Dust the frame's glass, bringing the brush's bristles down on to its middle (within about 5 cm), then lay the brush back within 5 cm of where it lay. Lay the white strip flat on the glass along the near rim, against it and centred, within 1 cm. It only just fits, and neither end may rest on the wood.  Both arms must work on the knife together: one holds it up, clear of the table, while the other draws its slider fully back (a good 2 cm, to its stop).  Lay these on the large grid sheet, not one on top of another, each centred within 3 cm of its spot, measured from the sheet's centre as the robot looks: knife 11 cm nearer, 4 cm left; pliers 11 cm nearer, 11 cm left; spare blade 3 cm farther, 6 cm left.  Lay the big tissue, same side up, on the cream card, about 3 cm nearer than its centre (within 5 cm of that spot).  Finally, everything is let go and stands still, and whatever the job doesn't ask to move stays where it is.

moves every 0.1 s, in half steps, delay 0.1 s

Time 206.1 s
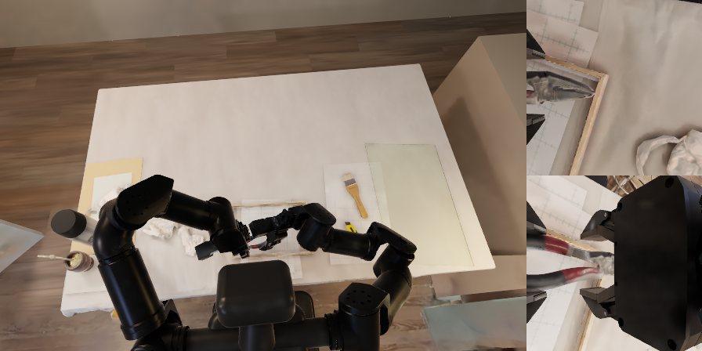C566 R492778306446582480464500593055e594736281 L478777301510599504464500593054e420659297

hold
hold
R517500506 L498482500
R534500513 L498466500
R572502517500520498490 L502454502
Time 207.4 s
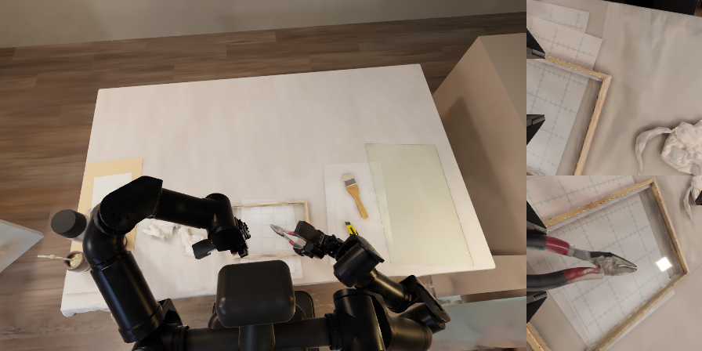C566 R535778305456584533557498582055e603741233 L478768301508600505465499594055e416656295

R628508475496570501490
R631512480496568501490
R628512482498566502490
R605538487498552500490
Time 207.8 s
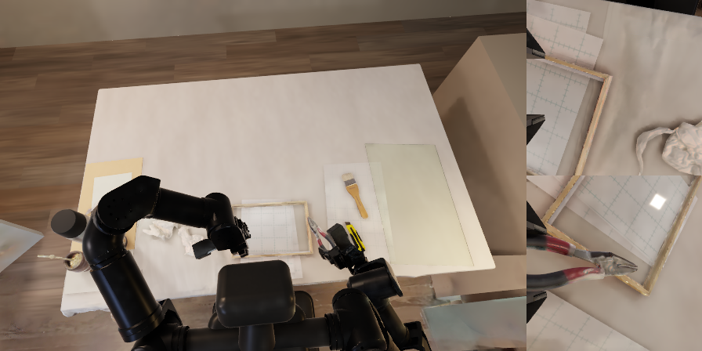C566 R561779302475584548588499547055e592744208 L478768301509600504465499594055e415658295

R582564488498540500490
R541568488498520502490 Le489514504
R514558491498508502490 Le489516504
R499540494e508488489
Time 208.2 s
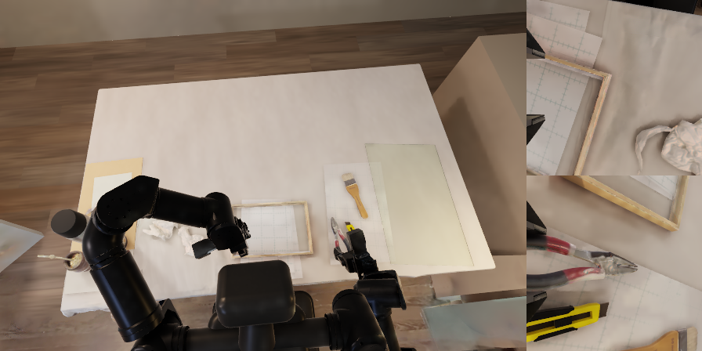C566 R571790301484584552595499531055e583743198 L478768301509600504465499593055e415659296

R497530495e513488495
R502514498498498500516
R500506498498498500516
R500500500500498500514
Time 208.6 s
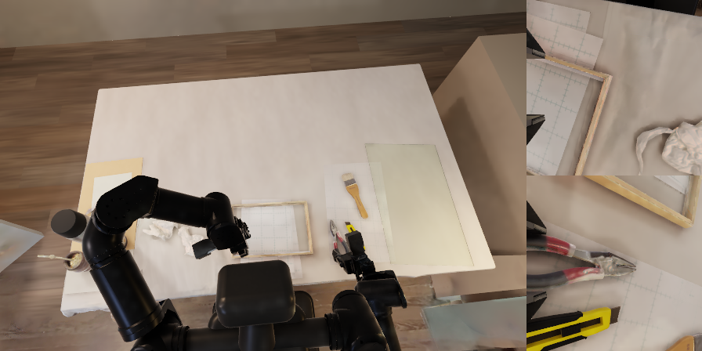C566 R571794301484584552595499530065e584741197 L478768301509600504465499594055e414660296

R500500500500498500505
hold
hold
hold
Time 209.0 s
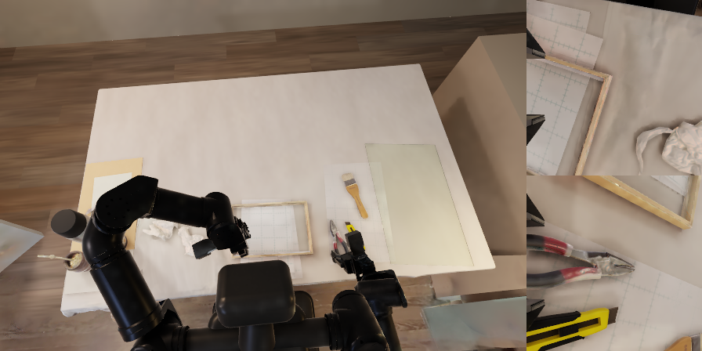C566 R571794301484584552595499531069e584741196 L478768301509600504465499594055e413660295

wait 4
R498486500504500503500 L480504506500480500500
R498472500507500504500 L459506510498462500500
R498456510515502505500 L429512516498438500494
R494448517519502506500 L414512521500422500494
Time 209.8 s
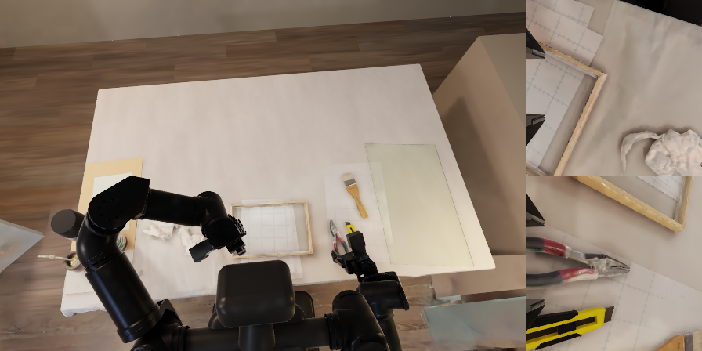C566 R571789302481581556595500531069e583740195 L471769304508599506442500581054e406662292

R492444531523502507500 L404516521498416502490
R487442542527500510500e489498492 L404516519498414502493
R488452538523500509500e497496495 L404514519498412500491
R498466530518502504500 L405514515498412500493
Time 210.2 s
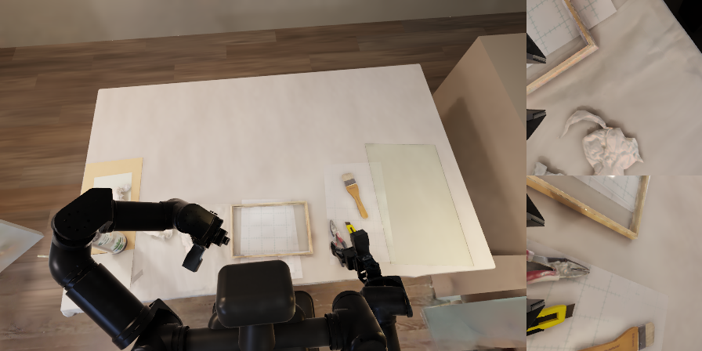C566 R568779308477570567595501532069e580740192 L455771308503600509408500539044e391665284

R499484516510502502500 L406514511498412500492
R501494506 L409514504498414500494
Re518488500 L411514494498414498493
Re523486499 L415514487498412498500
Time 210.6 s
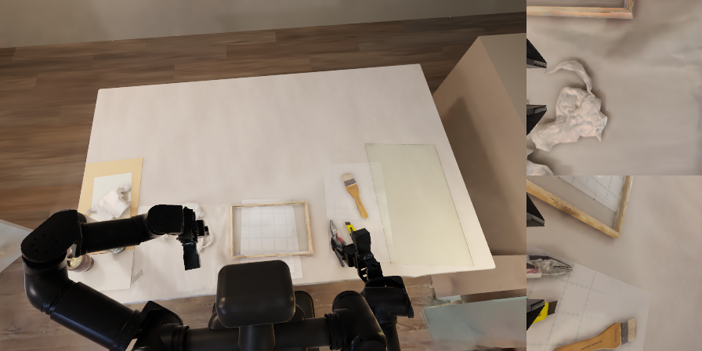C566 R567776311476566571595501531069e580739192 L435774311498600508403500476036e376672269

R504502499 L417514479499412496495
L420514473499414496500
L422514463499414496500
Re522486501 L425514458499414496500
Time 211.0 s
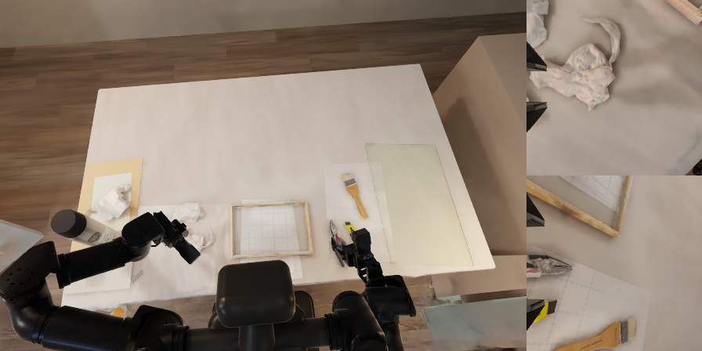C566 R568776311477566571595500531069e582738191 L415777307495600505442501418030e366684248

Re527482499 L427514448499412494500
R504502499 L430512445499414494500
L433512441499414494500
L431512441501412494500
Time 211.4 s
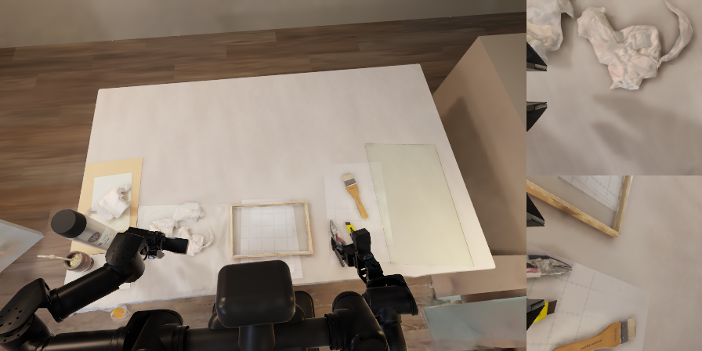C566 R568776311477566571595500531069e584736191 L401779297495600502494501400030e363696231

L431514439501412494500
Re522486501 L431516439501414494500
Re522484501 L436532444501420494500
L439548449501426496500
